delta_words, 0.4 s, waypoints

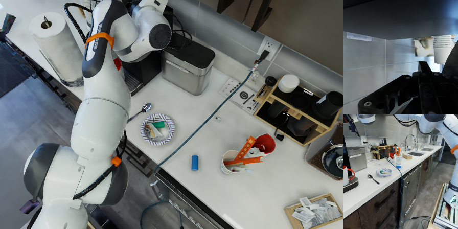R -144 555 763, -33 33 88, -94 -1 -35, 0. Camera 944, 0 89 45, 100 0 0

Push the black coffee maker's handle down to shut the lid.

R left 8 up 7 near 8 tipaway 0 open 1
